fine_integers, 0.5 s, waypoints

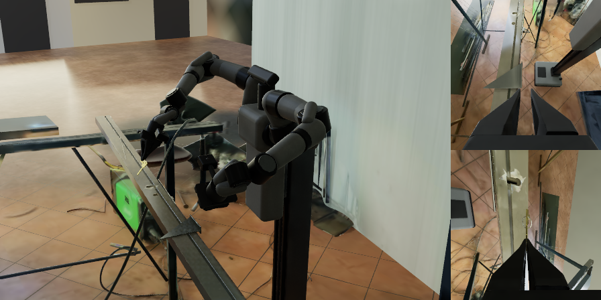R 460 -98 1143, 49 29 -82, 86 0 51, 1. L 397 410 1178, 3 -70 -71, -100 -5 0, 19. Base. Camera 829 1650 1817, -34 -88 -34, -93 36 0
45977,-9840,114309,19269,20918,8492,111,39690,40957,117836,18088,-17286,7432,1902,0,0,0

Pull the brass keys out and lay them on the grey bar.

45827,-14415,113691,16346,18939,11115,0,39691,40945,117831,18102,-17279,7463,2028,-2,1,7
